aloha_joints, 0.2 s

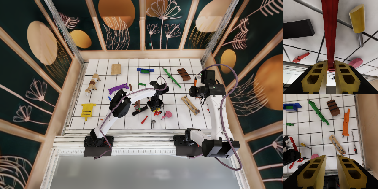R joints -3 62 70 -69 0 1, 247 -324 238, 48 -4 -88, -9 -100 0, 22. L joints -56 136 116 -74 14 -78, 212 -90 47, -23 -9 -97, 36 -93 0, 12. Camera -182 3 951, 51 1 -86, -1 -100 -1
[-0.981, 2.373, 2.032, -1.286, 0.248, -1.358, 0.13, -0.052, 1.078, 1.224, -1.205, -0.001, 0.013, 0.24]

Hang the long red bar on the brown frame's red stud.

[-0.982, 2.368, 2.027, -1.282, 0.247, -1.359, 0.00, -0.052, 1.078, 1.223, -1.205, -0.001, 0.013, 0.23]
